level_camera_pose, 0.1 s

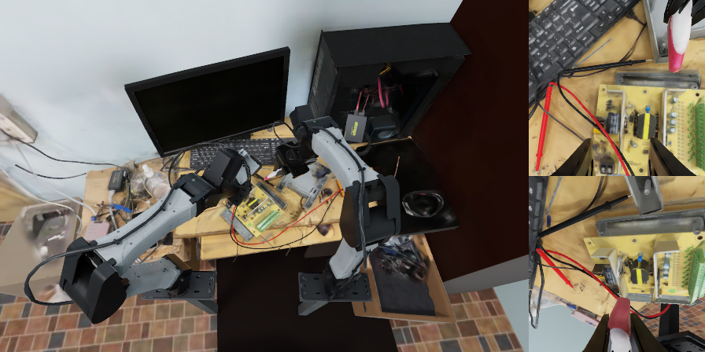R 54 740 456, -46 89 5, 50 30 -81, 13. L -53 725 406, 32 78 54, 75 14 -64, 36. Camera 893, 1 86 51, 100 -2 0
R513685364454589505550530419013 L487681351532578554575514436036

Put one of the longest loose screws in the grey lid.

R520689366462593499560523423000 L483683353522583552589504456036
